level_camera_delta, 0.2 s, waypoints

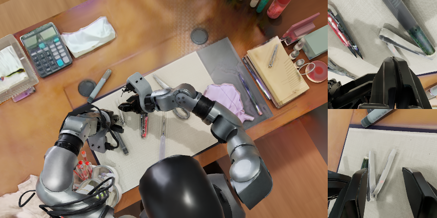R -120 902 193, -76 64 8, 55 59 59, 37. L -147 897 149, 29 92 26, -94 22 27, 0. Camera 944, 0 98 19, 100 0 0

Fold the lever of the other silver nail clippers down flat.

R508492493511503499501 L492499501499500502500
